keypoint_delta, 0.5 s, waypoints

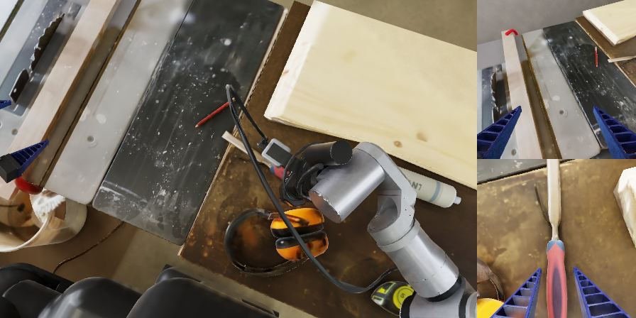R 111 872 137, -28 94 20, 57 0 82, 47. L -379 684 203, 57 59 58, 72 -1 -70, 103. Camera 891, 0 98 20, 100 0 0

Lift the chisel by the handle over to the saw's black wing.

R500505499526501538471501461
